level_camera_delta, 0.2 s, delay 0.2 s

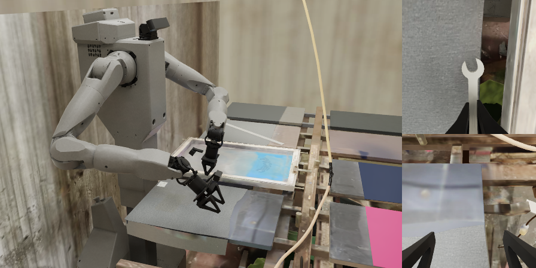R 71 758 1278, 73 65 -23, -30 0 -95, 70. L 28 813 1678, -19 98 5, 27 1 96, 8. Camera 873, 0 34 94, 100 0 0

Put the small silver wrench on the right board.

R500500500500500500501 L492506456498507499492
